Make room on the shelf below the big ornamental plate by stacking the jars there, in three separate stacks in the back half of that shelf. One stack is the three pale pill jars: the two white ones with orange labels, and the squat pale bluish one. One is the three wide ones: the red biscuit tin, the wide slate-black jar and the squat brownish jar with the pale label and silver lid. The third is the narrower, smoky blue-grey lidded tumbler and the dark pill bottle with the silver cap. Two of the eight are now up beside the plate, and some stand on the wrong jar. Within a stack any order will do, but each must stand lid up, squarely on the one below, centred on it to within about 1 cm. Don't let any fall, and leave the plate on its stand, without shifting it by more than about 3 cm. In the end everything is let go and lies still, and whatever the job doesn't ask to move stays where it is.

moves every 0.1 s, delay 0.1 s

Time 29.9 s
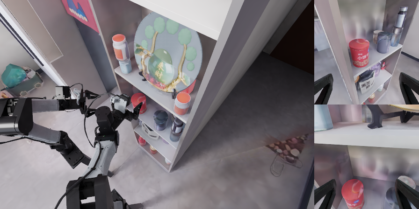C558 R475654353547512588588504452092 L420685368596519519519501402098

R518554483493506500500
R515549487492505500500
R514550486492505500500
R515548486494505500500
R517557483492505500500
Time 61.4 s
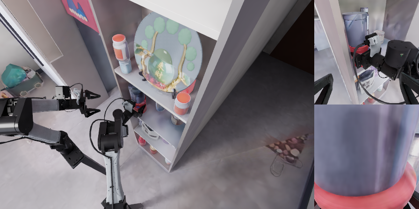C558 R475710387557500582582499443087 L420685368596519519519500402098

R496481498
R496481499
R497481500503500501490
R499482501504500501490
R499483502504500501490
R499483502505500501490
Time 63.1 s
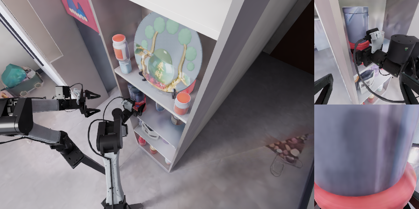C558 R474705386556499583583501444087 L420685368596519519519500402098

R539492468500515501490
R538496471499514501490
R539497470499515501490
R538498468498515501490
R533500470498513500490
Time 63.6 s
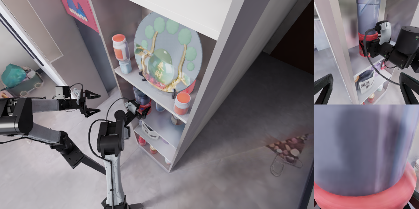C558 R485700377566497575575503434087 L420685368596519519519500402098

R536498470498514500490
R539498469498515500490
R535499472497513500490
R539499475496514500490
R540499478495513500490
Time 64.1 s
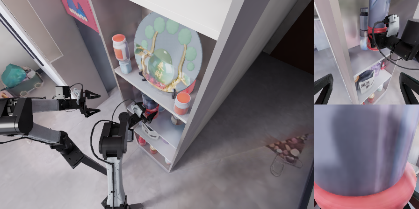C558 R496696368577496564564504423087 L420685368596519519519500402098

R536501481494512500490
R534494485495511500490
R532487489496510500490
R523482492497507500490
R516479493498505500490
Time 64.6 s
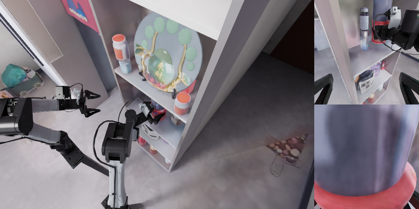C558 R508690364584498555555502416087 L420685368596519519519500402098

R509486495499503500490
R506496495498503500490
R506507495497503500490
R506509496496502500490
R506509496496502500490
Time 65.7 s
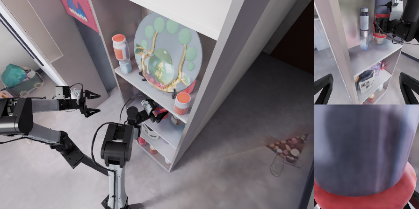C558 R511684362586498552552502414087 L420685368596519519519500402098

R500506499
R499509499
R500511499
R500511500
R499510500
R500510500
R500511500
R499511500
R499511500
R500510500
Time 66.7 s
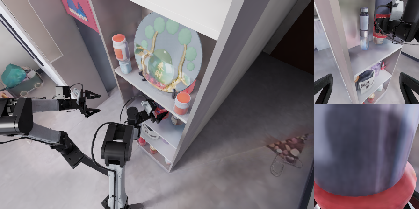C558 R512685362586498552552502414087 L420685368596519519519500402098

R500508500
R500503500
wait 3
R499497501
R500494501
R500494501
R500495501
R500495501
R500495501
R500494501
R500495501
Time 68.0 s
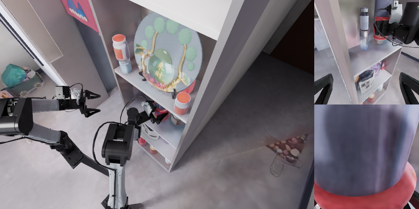C558 R512687362586499552552500414087 L420685368596519519519500402098

R500494501
R500493501
R500493500
R500493501
R500493501
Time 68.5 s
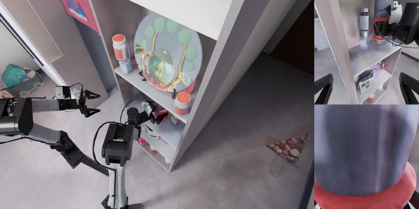C558 R512688362586499552552500414087 L420685368596519519519500402098

R500490501
R500486501
R500486500
R500486501503500500490
R500490500
R500493500
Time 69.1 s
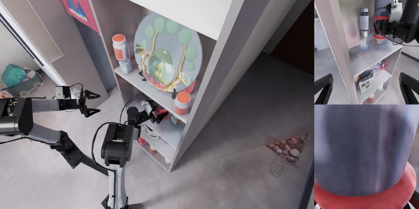C558 R512686362586499552552499414087 L420685368596519519519500402098

R500493500
R500493500
R500494500
R500495500
R500498500
hold
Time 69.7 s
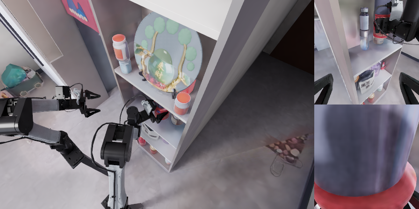C558 R512685362586499552552500414087 L420685368596519519519500402098

hold
R508500504501496500490
R516500507501493500490
R529499511501487499490
R536499514501482499490
R523499514500484499490
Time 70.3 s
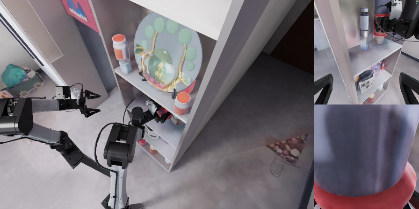C558 R519685363584499555555500416087 L420685368596519519519500402098

R520499514500480499490
R517499515500478499490
R510499515501478499490
R512499510501481499490
R509499508500482499490
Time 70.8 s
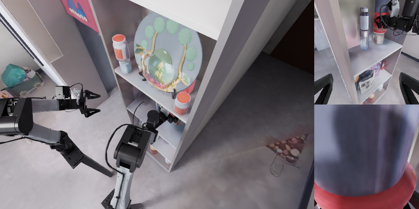C558 R533685364573499568568501427087 L420685368596519519519500402098

R506499508500482499490
R501499507500486499490
R500499505501488499490
R499499505501489499490
R501499504501489499490
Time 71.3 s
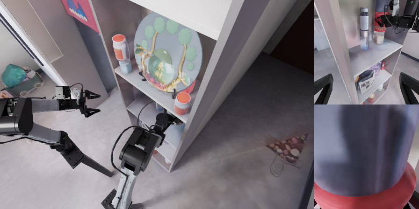C558 R538685365563499578578501437087 L420685368596519519519500402098

R501499502501491499490
R499502503501493499490
R496505504501495500490
R494508505501496500490
R495509504500496500490
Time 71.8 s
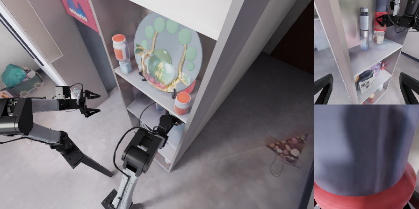C558 R539684364558499581581501442087 L420685368596519519519500402098

R495510504500497500490
R496511503
R496511503
R496512503
R496512503
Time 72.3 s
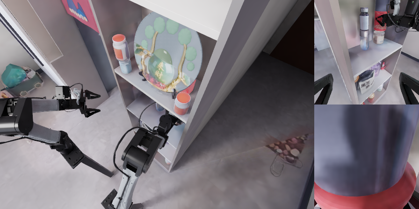C558 R539684365558497582582501442087 L420685368596519519519500402098

R496513503
R497512503
R498511502
R499508501
R499503501
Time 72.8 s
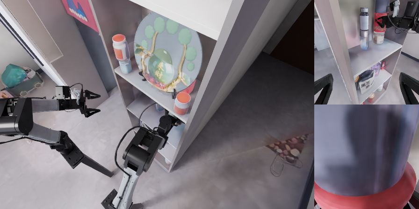C558 R538686365556498583583501444087 L420685368596519519519500402098

hold
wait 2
R502503500
R502508500
R501507501500500500514
R501505501500500500512
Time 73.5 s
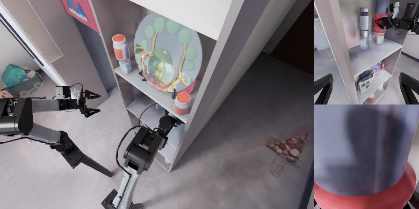C558 R538688365556497583583501444089 L420685368596519519519500402098

R501503501499500500509
R500512500496500502500
R500513500496500502500
R500513500496500502500
R493504493497500502500
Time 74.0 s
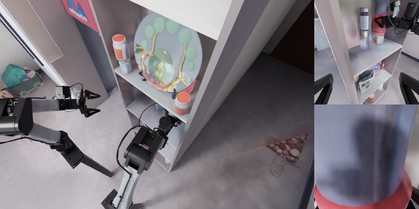C558 R538685365556494583583501444098 L420685368596519519519500402098

R486494485
R480495478
R477492475
R475490472500501500500
R475492468
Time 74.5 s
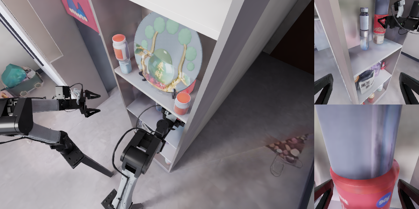C558 R534685359555496583583501445098 L420685368596519519519500402098

R476480459497505502500
R475470454496507502500
R475457451497508502489
R477451451498509502489
R480451451497510503487
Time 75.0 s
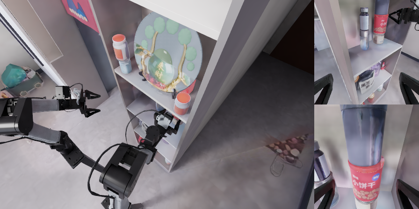C558 R523674344558503582582500442090 L420685368596519519519500402098

R481450452496510504493
R483447454496510505491
R484444456497511505494
R489436462499512505500
R493425468502512504500
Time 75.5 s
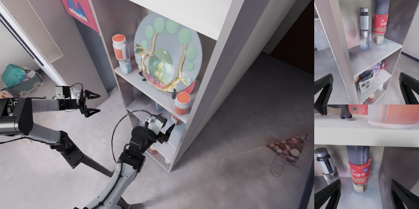C558 R514655326564518575576497436075 L420685368596519519519500402098

R498431475503512504500
R502444481502512504500
R506468490501509504500
R508484497501507502500
R509496501500505502500
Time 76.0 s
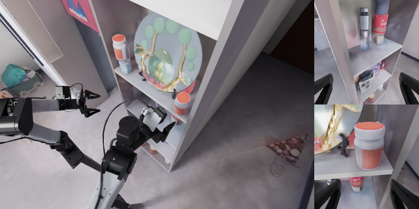C558 R513631319570522568570501428075 L420685368596519519519500402098

R510502502498505502500
R509500502499504501500
R509498500500504501500
R508499497500504501500
R506500497500503500500
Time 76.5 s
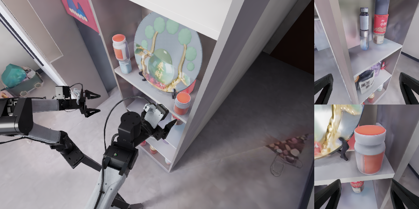C558 R514631321570524567569501427075 L420685368596519519519500402098

R505501497499503500500
R505501497499503500500
R505501497499503500500
R505501497
R504501498
R502500498
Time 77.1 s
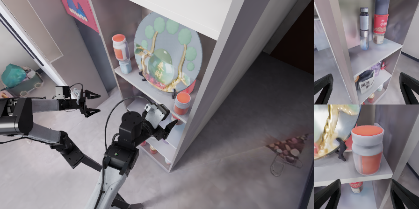C558 R515631320571524566568501426075 L420685368596519519519500402098

hold
hold
hold
hold
hold
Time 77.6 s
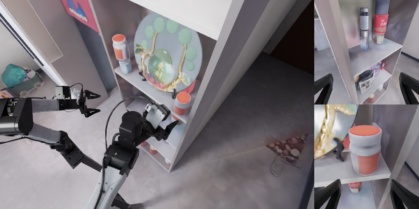C558 R516631320572524565567501425075 L420685368596519519519500402098

R511500510
R523501520501500500500
R524503522
R519505523500497500500
R517501522501495499500
R515498521501495499500
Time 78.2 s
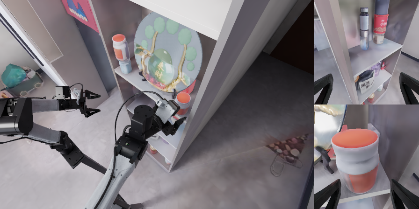C558 R525632325575524561563502422075 L420685368596519519519500402098

R512501518499495499500
R506500515499495499500
R504499512499495499500
R501498508500496499471
R500499506500497498471
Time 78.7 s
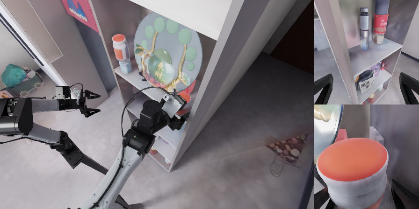C558 R530632330574524563564503423067 L420685368596519519519500402098

R499500505499497498486
R499500504499497499491
R498500504499497499492
R498500504499497499492
R493489499499497499490
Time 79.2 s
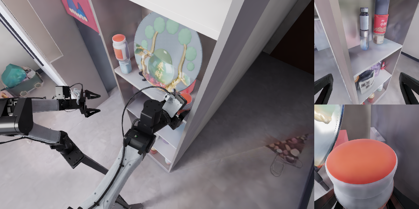C558 R530632331574524563564502424055 L420685368596519519519500402098

R488478494498498500490
R489478494
R492479495502499498490
R492484496503499498490
R492488496502499498490
